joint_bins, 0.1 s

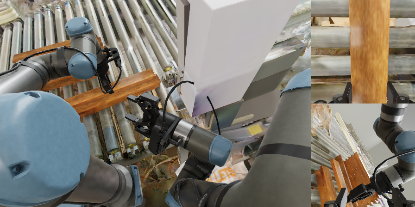R joints -19 -118 -135 71 93 -57, 297 211 242, 25 97 0, 52 -14 84, 70. L joints -63 -90 -120 -62 92 81, 438 393 101, -5 -1 -100, -80 -60 5, 52. Camera 67 -10 743, 45 24 -86, 27 -96 -13

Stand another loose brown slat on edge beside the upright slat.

128 128 128 128 128 128 205 127 127 136 114 131 138 34
